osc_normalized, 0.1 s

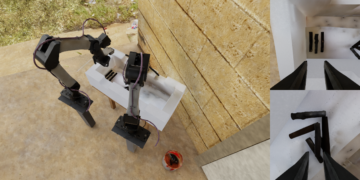R 283 -71 436, -15 20 -97, 82 57 -1, 25. L 276 159 547, 24 -3 -97, -10 -100 1, 30. Camera -252 -374 1401, 45 26 -85, 50 -87 0

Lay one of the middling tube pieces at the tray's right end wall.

[0.001, 0.000, -0.015, 0.003, 0.005, 0.002, 0.45, 0.000, 0.000, 0.000, 0.000, 0.000, 0.000, 0.33]
